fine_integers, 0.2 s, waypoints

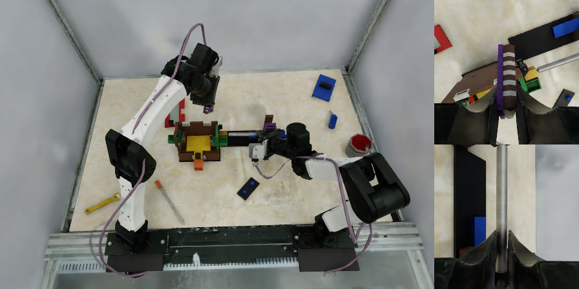R 344 -117 107, 56 75 -35, 55 -3 83, 13. L 402 50 226, 47 -24 -85, -36 -93 7, 16. Camera -194 7 963, 51 2 -86, -2 -100 -4
34427,-11673,10670,13289,21254,17347,1277,40173,4998,22617,28298,-4920,7788,1606

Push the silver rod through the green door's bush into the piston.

34446,-11664,10686,13285,21252,17350,0,40184,4992,22603,28311,-4920,7766,0
